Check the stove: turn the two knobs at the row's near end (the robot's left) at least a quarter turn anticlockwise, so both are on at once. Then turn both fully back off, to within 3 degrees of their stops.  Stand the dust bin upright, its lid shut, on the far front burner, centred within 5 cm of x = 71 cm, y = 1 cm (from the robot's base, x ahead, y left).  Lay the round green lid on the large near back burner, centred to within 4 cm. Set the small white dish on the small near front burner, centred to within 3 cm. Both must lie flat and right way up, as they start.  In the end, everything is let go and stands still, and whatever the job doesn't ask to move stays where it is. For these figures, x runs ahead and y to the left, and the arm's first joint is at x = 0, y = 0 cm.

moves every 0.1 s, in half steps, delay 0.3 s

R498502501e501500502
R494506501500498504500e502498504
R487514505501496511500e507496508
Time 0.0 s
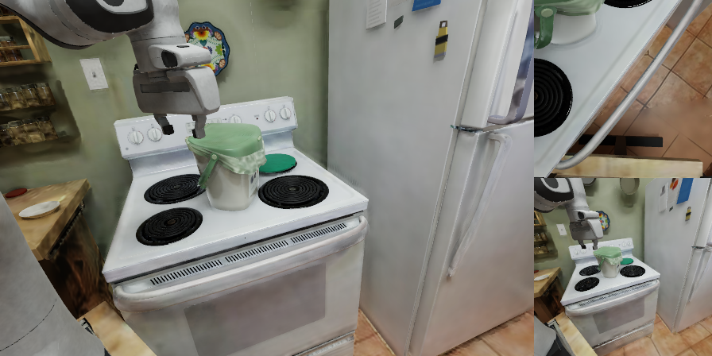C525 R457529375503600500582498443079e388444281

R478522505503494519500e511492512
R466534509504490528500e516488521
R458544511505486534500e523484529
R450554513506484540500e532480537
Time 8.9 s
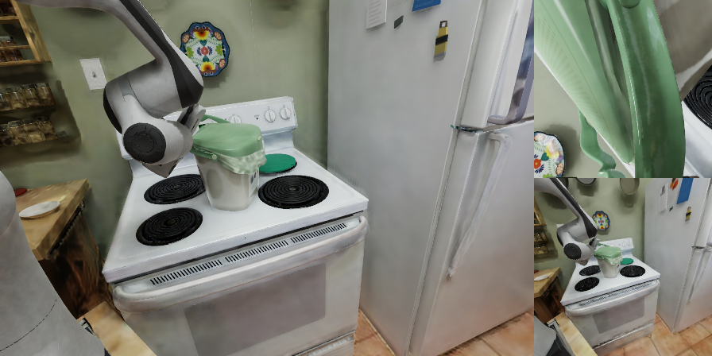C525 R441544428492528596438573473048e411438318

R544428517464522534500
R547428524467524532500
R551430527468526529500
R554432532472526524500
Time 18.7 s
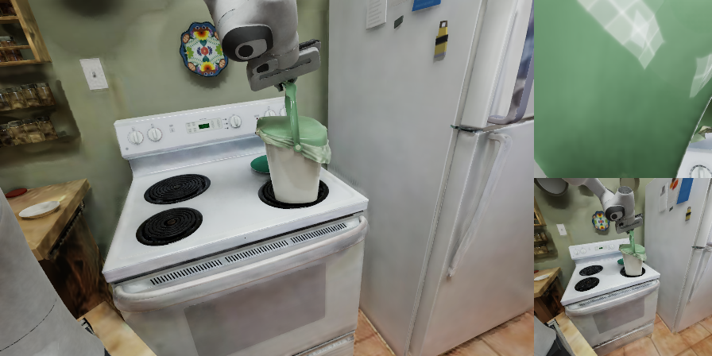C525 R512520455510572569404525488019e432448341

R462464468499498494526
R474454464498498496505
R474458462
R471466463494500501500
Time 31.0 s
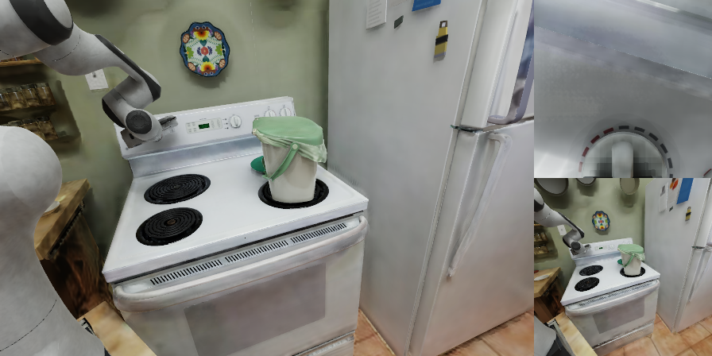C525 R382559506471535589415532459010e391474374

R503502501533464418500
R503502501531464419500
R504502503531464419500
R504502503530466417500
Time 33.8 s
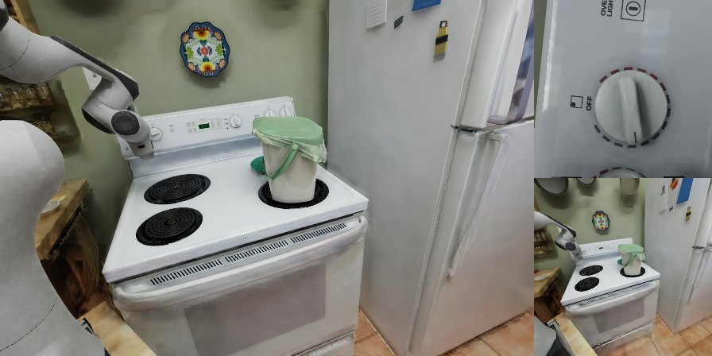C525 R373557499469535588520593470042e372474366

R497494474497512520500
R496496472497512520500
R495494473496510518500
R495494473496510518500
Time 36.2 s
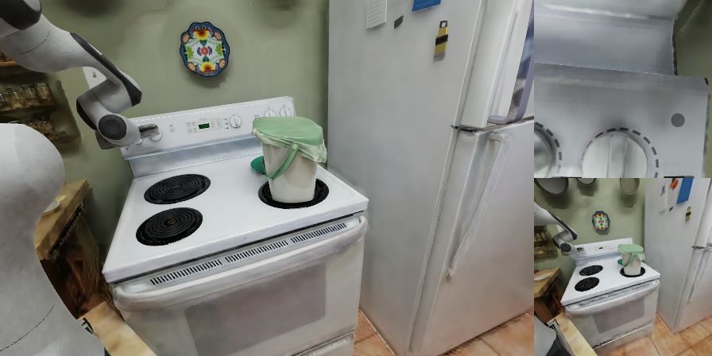C525 R367558495468535588407506464042e384468367

R509490491501506506500
R509490491501506506500
R510490490501506506500
R510488490501506506500
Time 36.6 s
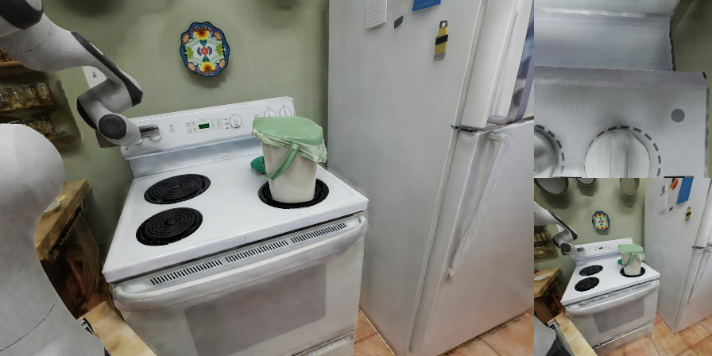C525 R367558495468535588406503465042e385468367

R511488492502506504500
R511488492502506504500
R511488492502506504500
R511488492502506504500
R511488492502506504500
R509490491
R508494489
R505498488
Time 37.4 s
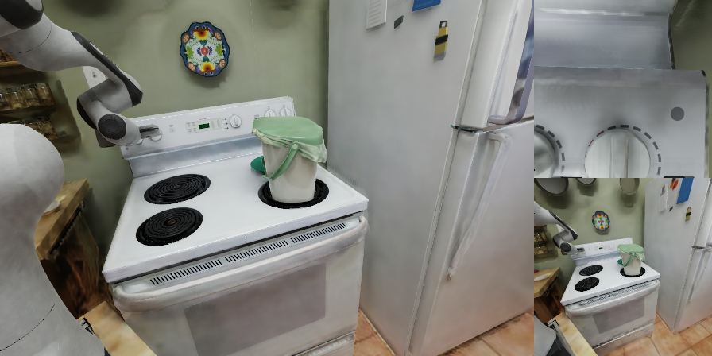C525 R367558495469534589406501466042e385468367

R503500489
R501502490
R501502490
R501502493
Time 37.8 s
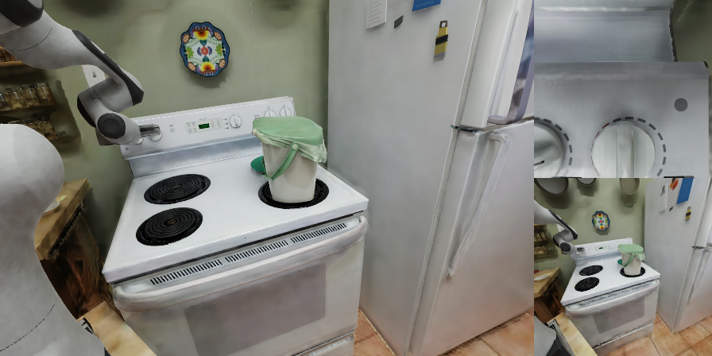C525 R368557495470534589405500468042e386467367

R502500495
R502500495
R502500495
R502500495
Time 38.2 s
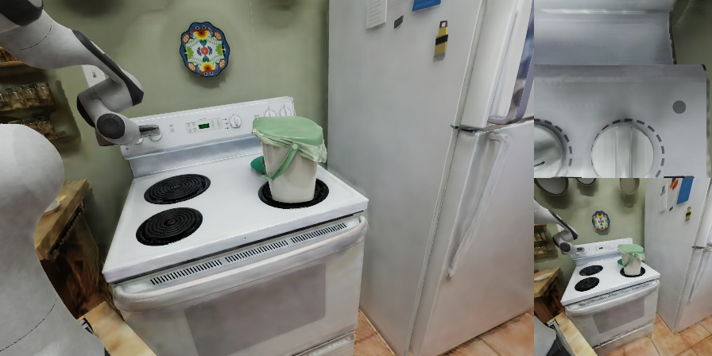C525 R368557494470534589405500468042e386467367

R497506511e499510507
R488514536500500500500e493534524
R484518550e489546534
R486520549e489546534
R489522542
R492524532
R494520526
R496516523
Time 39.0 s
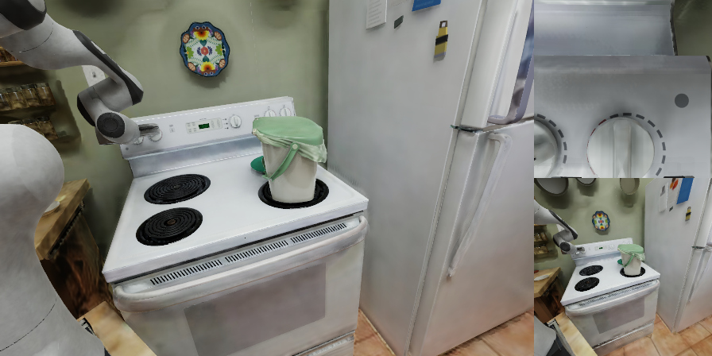C525 R367556497470533589405501468042e386468368

R495514521
R495514521
R495514521
R495514521
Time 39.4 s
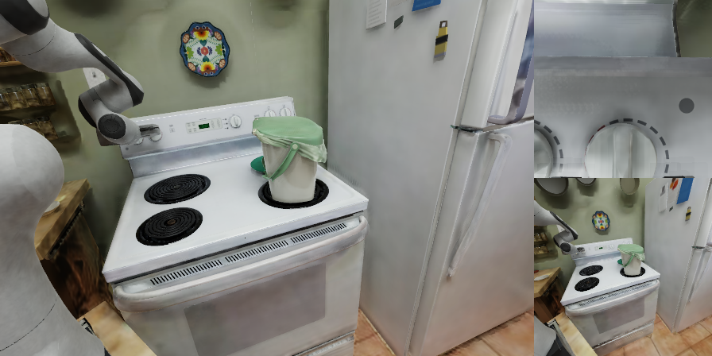C525 R366557498470534589405501468042e386470369

R494516519
R496516518
R496514518
R495512516
R497508515
R497506515
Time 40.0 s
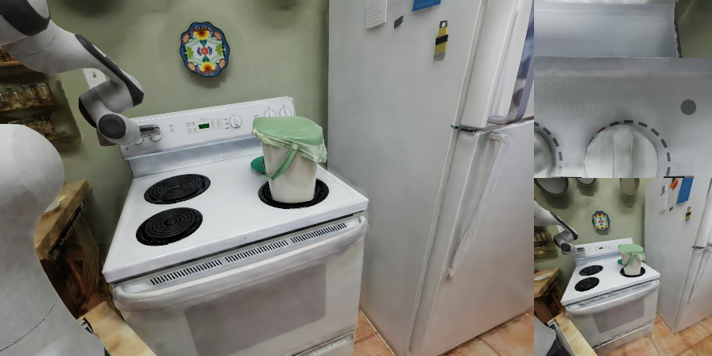C525 R366558498470534589405501468042e385470370

R496506514
R496506514
R496508514
R496508514
R496508514
R496508514
R496506514
R498506513
R499506510
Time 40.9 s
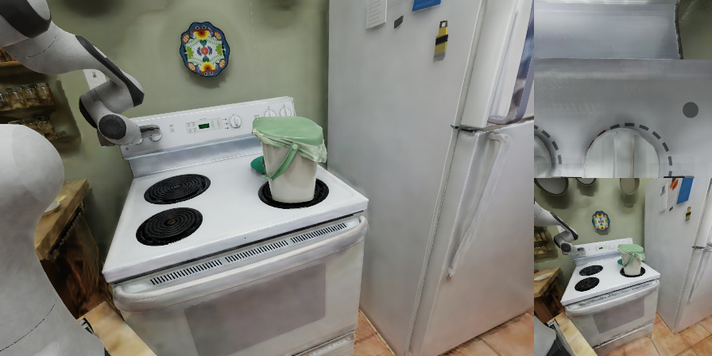C525 R366558499470534589405501468042e385471370

R499504507
R500502504
R499500503501500502495
R499500503501500502495
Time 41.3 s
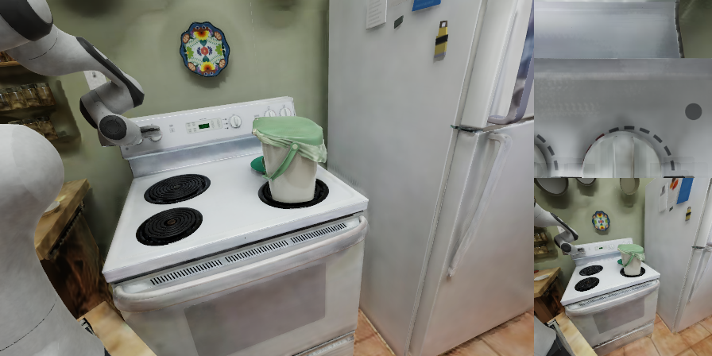C525 R366559500470534589405500468042e385472371

R499500503500500500495
R499500503500500500495
R499500503500500500495
R499500503500500500495
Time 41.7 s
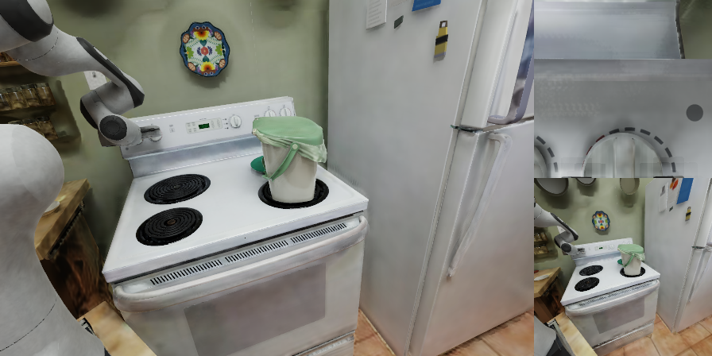C525 R366559500470534589405500468033e385472371

R499500503500500500496e482504496
R499500503500500500495e479506495
R499500503500498500496
hold
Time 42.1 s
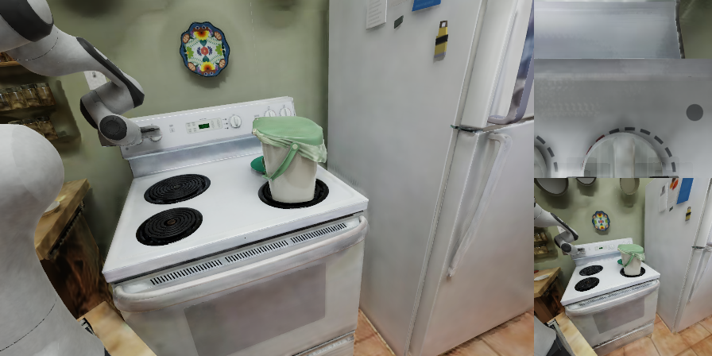C525 R366559500470534589405500468023e385472371

R501502502502498499495
hold
hold
hold
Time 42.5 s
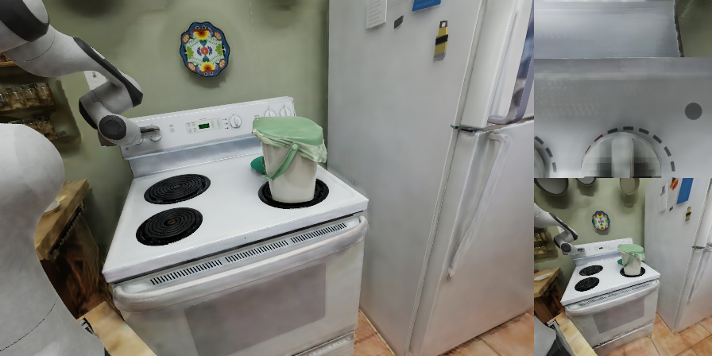C525 R366559500470534589405499469011e383473370

Re477506495
Re476506493
R500500500509488475496
R502500499516480450500
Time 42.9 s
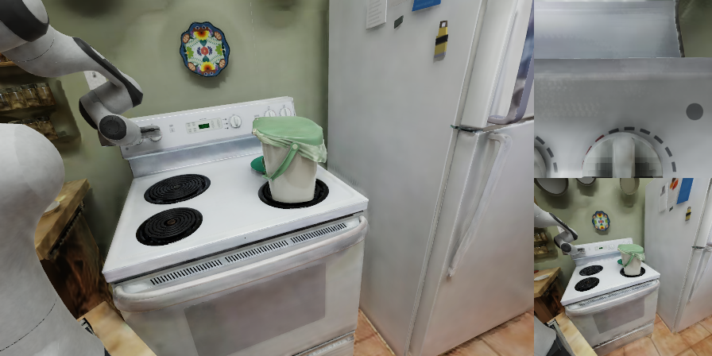C525 R366559500471534589405500469011e383473370

R502500499523472430500
R502500499527468419500
R502500499527466417495
R502500499529464416509
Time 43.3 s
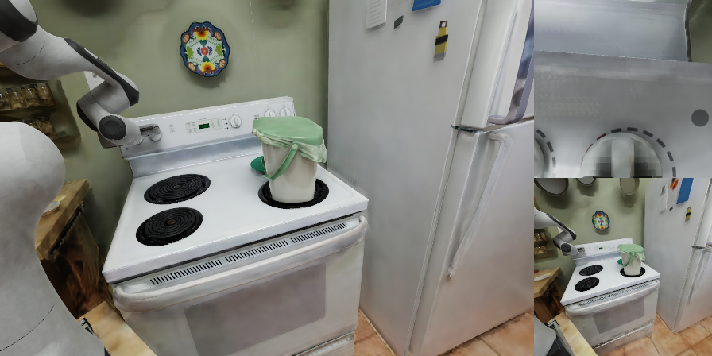C525 R366559501471534589407512465010e378474369

R502500499529464416500
R502500499529462416500
R502500499529464416500
R502498499529464416500e447528481
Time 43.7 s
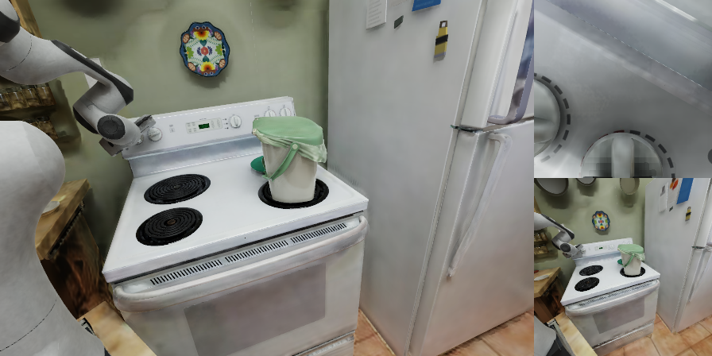C525 R365559501472535590426551457010e372476367

R502498499529464416500e446530480
R502498499528464414500
R503498501528464414500
R503498501526464415500
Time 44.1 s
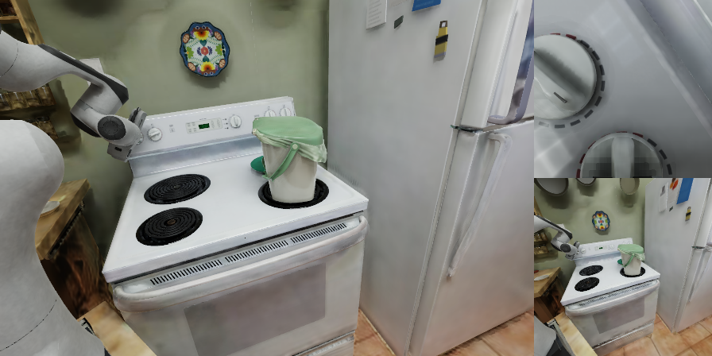C525 R365559500472534590461581457010e366479365

R503498501527464417500
R503498501527462417500
R503498501519472439500
R503496501512480464500
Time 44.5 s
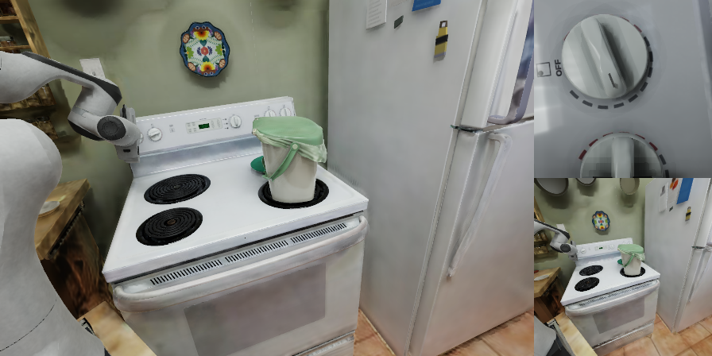C525 R365559500472534590504594465010e358485362

R503496501506488481500
R502496499504490491500
R502496499503492494500
R502496499503492494500
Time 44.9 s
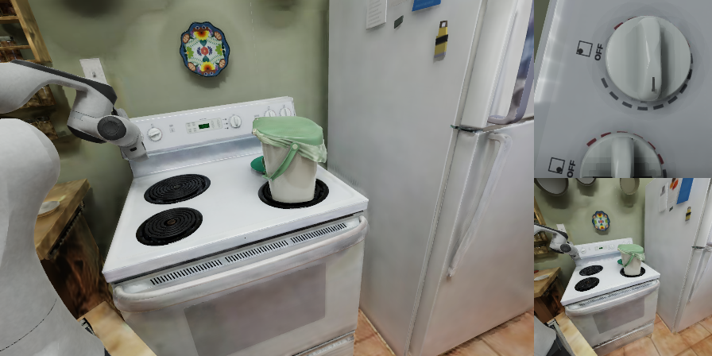C525 R365559500472535590533591475010e353489360

R502496499502494495500
R502496499503494496500
R502496499495504521500
R502496499486512546500
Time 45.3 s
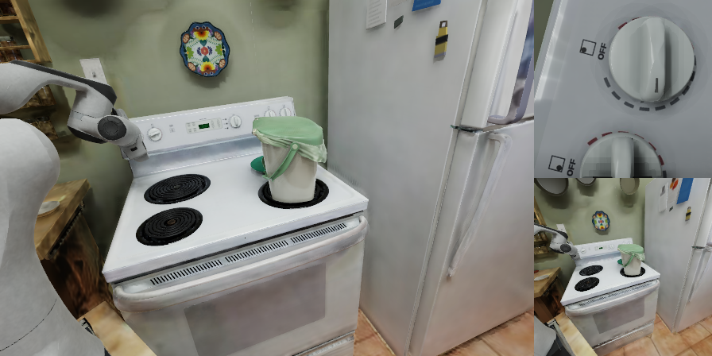C525 R365559500472535590535590476010e353489360

R503496501478522569500
R503496501474526582500
R503496501472528586500
R503496501473530588500
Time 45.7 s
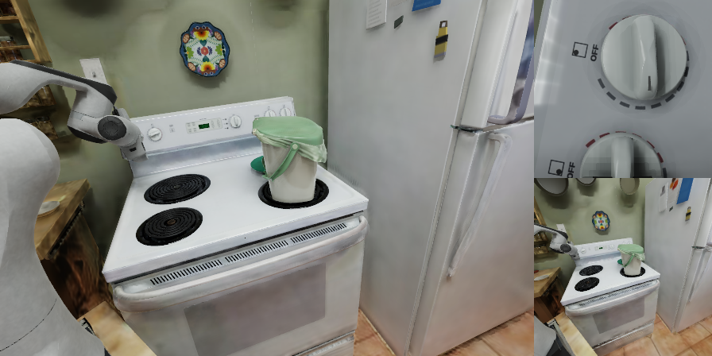C525 R365559500472535590525593472010e354489360

R503496501470530587500
R503498501470532587500
R503498501470532587500
R503498501470532587500
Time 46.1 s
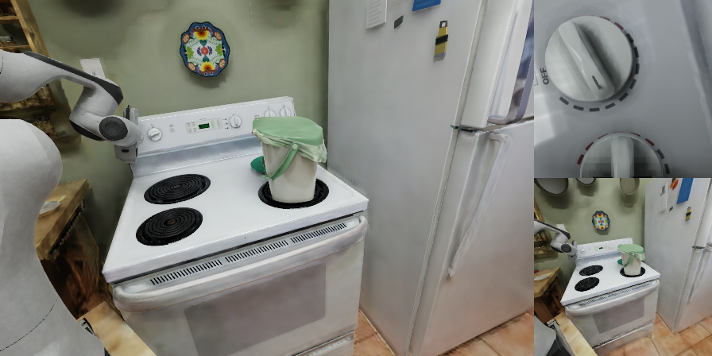C525 R365559500470534589481590460010e360483363

R503498501472532586500
R503498501472532586500
R504498500472532586500
R504500498472532586500
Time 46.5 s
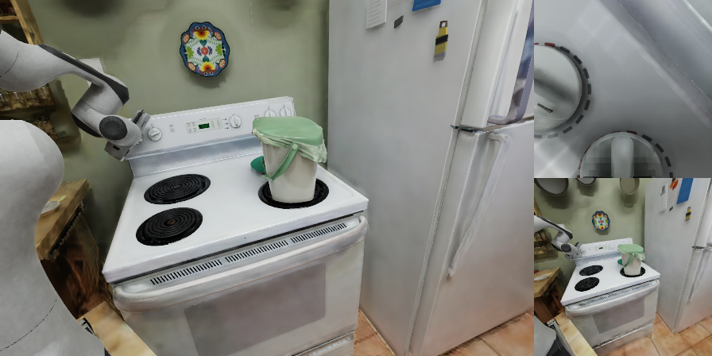C525 R365559501470534589439565455010e368478366

R504500498472532586500
R504500498472532586500
R502500499479524562500
R502500499488516536500e518494504
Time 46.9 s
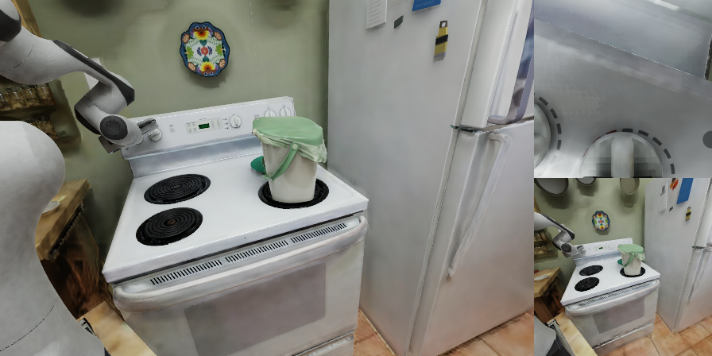C525 R365559501470534589412526460010e374475368

R502500499493508517523e505498502
R502500499496506509523
R502500499497504506515
hold
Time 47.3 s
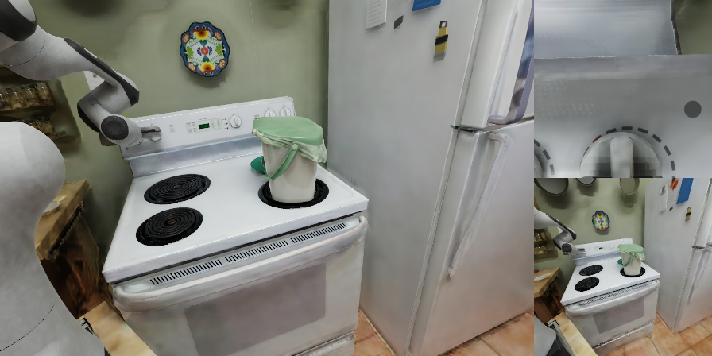C525 R366559501469533589405496468015e379474369

hold
hold
R508494482
R514488463
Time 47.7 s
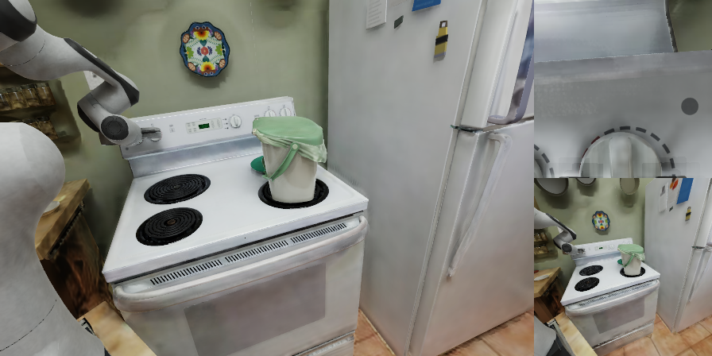C525 R366559501469533589405493470034e379474369

R526482456501500493510
R538478449504496486510
R551476461509492475507
R559478475513486466500
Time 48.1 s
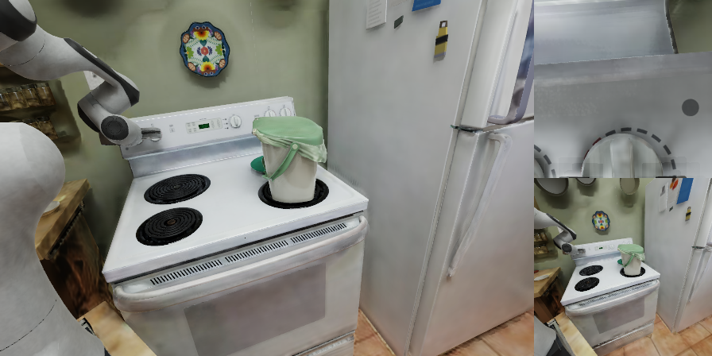C525 R366559500469534589405493470035e379473369

R558484484514482463500
R551490488512482464500
R540494490510482469500
R525496487508486477500
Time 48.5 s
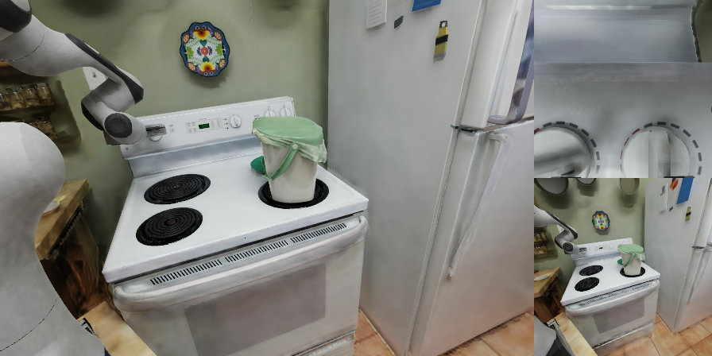C525 R374558499472534590405503469042e380471368

R518500488507486480500
R516502487506486481500
R517502489506486481500
R519504489506488481500e495496496
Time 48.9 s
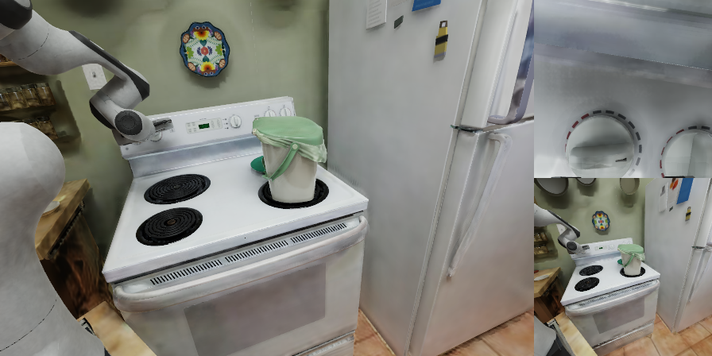C525 R380556500472533590408517465042e381471368

R520506491506488481500e495498496
R520508491506488481500
R512508489502488483500
R507508487509482466500
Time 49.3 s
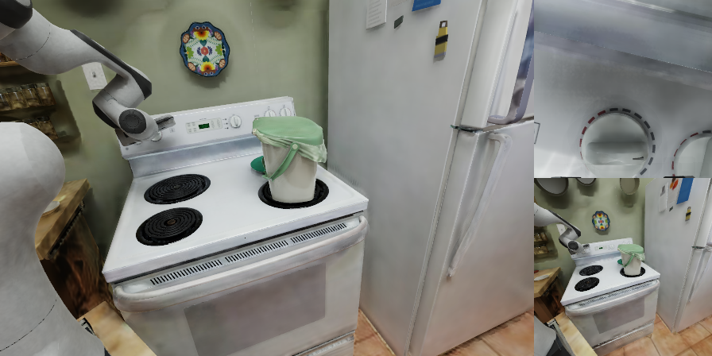C525 R383555501472533590410523463042e381471368

R501506486516474446500
R497506486521470429500
R496508484522466424500
R496510484523466421500
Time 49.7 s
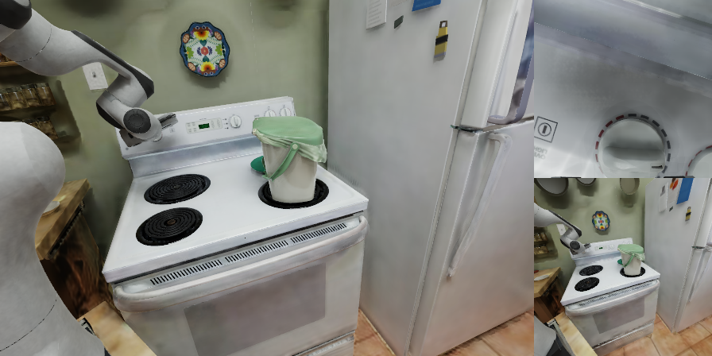C525 R385555501472533590414534461042e380472368

R500512484523466421500
R502512483523466421500
R505512484523468421500
R505512484525468420500
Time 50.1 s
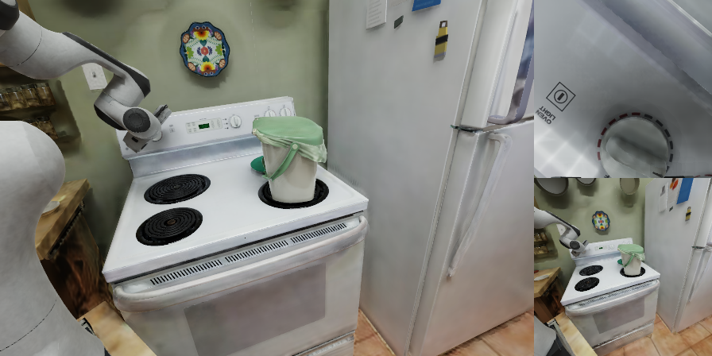C525 R384555501471533590438565456042e375473367

R505512484525468420500
R507512483525468420500e469514490
R507514485523468421500e471514489
R509512484523470421500
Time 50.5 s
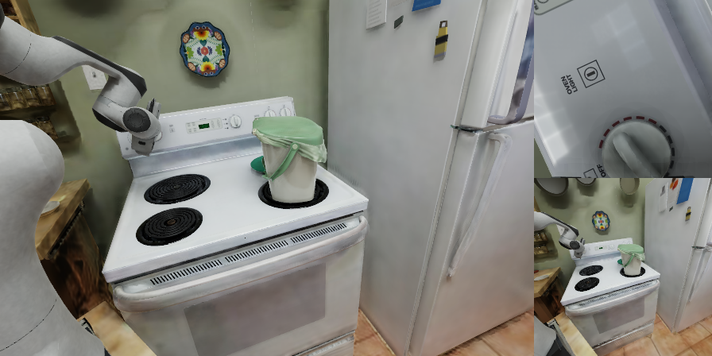C525 R384555501471533590475588459042e370476366

R512512484524470423500
R511512483517478443500
R511514483510486465500
R511514483505492484500
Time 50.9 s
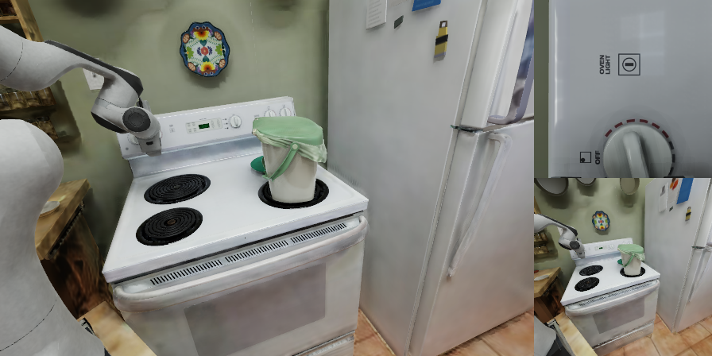C525 R383555502471534589516594470042e366479365

R514512483502496492500
R516510484502498495500
R516510484
R515510482
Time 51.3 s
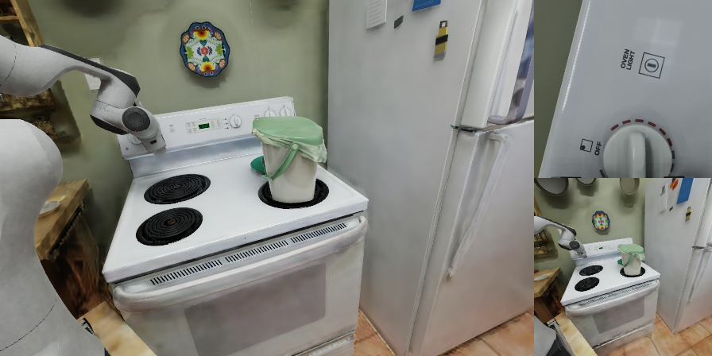C525 R383555501470534589534591476042e362481364

R514510483
R514510483
R514510483
R514510483
R514510483
R512510484
R508506486
R504502491
R500498496
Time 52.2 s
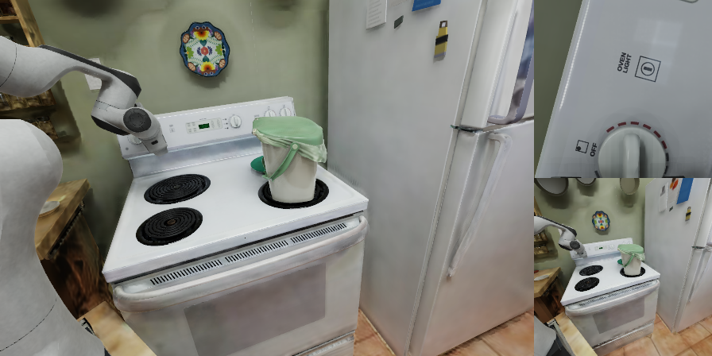C525 R384556501470535589536590477042e362481364

R498496496
R499496498
R499496498
R499496498
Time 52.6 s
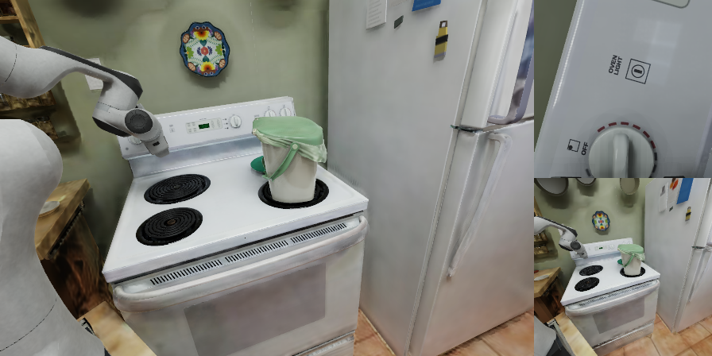C525 R385557500470535589537590477042e362481364

R499496498
R499496498
R499496498
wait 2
R495502512e502508508
R488514536e504532523
R482520551e506546531
R484520550e506546531
R492522543
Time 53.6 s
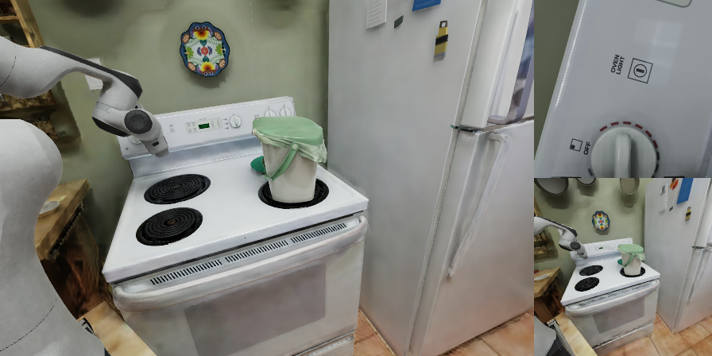C525 R384556500470534589536590477042e362482364

R499522532
R503518526
R504514523497504504500
R503512521497504504500
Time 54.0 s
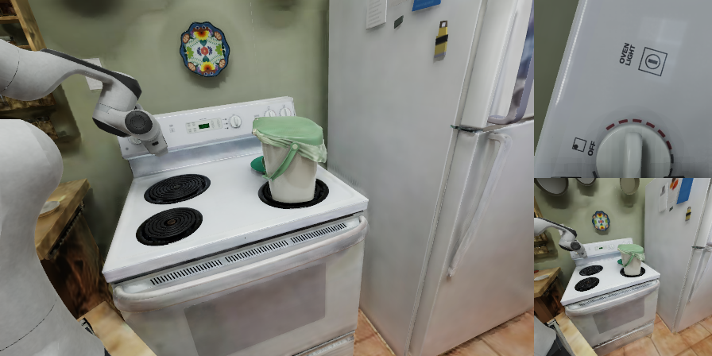C525 R382557503469533589537591479042e362484365

R503512521497504504500
R503512521497504504500
R503512521496504502500
R503512521
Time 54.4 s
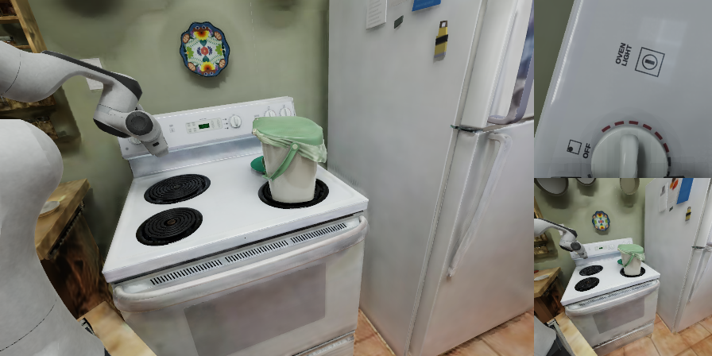C525 R382557503469533589537591479042e362484366

R501512522
R501512522
R503512521
R503514521
R502514520
R502514520
R502514520
R502514520
R502514520
R502512520
R500508516
R500504512
R497500506
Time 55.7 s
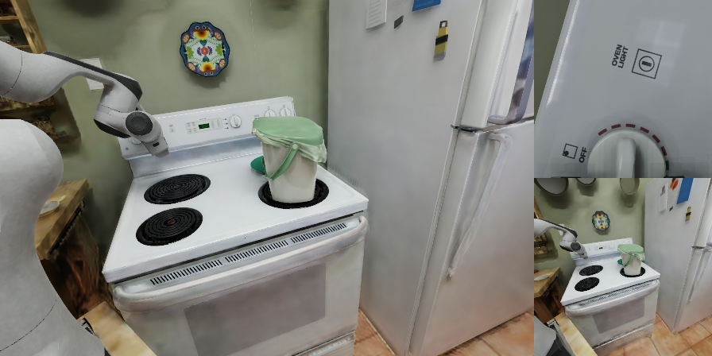C525 R383558504470534589537590478042e362485366

R497498504
R496496502
R498496501
R498496501
